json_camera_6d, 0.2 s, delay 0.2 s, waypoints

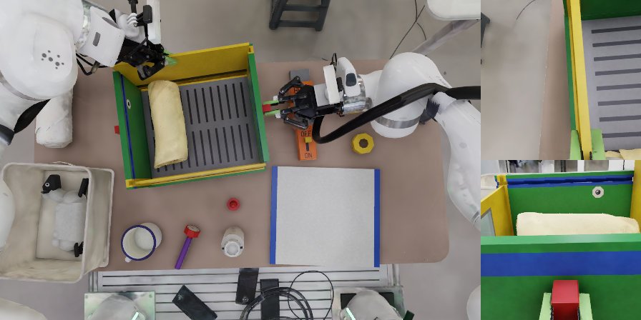R 70 -126 708, -99 15 7, -15 -99 6, 19. L -161 -231 657, 57 -2 82, 15 98 -9, 7. Camera 845, -1 -6 -100
{"right": {"position": [0.070, -0.126, 0.708], "rotation": [-0.078, -0.047, -0.996, -0.148, -0.987, 0.058], "gripper": 0.019}, "left": {"position": [-0.161, -0.231, 0.657], "rotation": [0.808, -0.177, -0.561, 0.155, 0.984, -0.088], "gripper": 0.007}}

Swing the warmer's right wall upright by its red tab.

{"right": {"position": [0.070, -0.126, 0.708], "rotation": [-0.080, -0.045, -0.996, -0.142, -0.988, 0.057], "gripper": 0.000}, "left": {"position": [-0.159, -0.232, 0.675], "rotation": [0.801, -0.171, -0.574, 0.152, 0.985, -0.082], "gripper": 0.000}}
